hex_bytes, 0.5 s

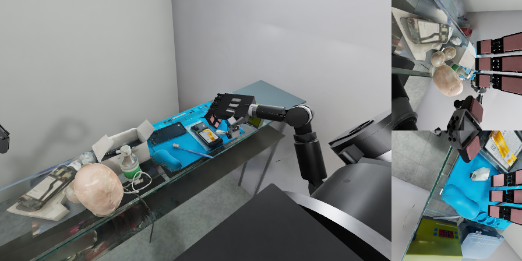R 136 550 630, -64 74 -21, -9 20 98, 71, tips -27 91 161, -9 162 186, -15 186 163, -18 207 136. L -456 313 280, 98 -19 -3, -8 -26 -96, 40, tips -20 -99 155, -32 -139 155, -37 -159 131, -36 -177 103. Base. Head -36 41. Camera 595, 0 66 75, 100 0 0

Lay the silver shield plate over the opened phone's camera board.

81F82881488A7D975E668800800800800800800800800800800800800800800800800800800AD8800800800800800800800800800800800800800800800800800
